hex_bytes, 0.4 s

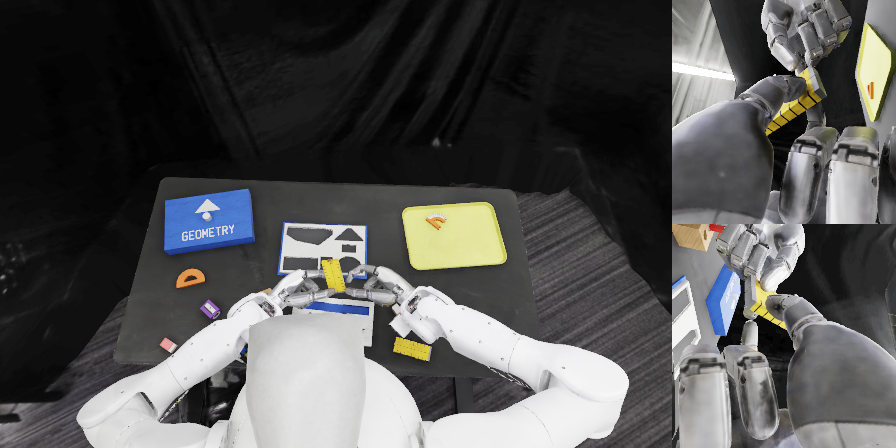R 31 975 292, -98 19 -8, -3 -55 -84, 21, tips -43 -82 197, -42 -109 196, -22 -77 99, -3 -78 93, 16 -85 82. L -6 979 290, 100 4 -6, 3 56 83, 9, tips -43 83 193, -45 99 192, -28 75 100, -8 77 94, 9 86 86. Camera 1154, 0 90 43, 100 0 0

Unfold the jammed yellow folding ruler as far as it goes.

8018048518027FC7FBC98800800800800800800800800800800800800800800800800800800800800800FFF800800800800800800800800800800800800800800800
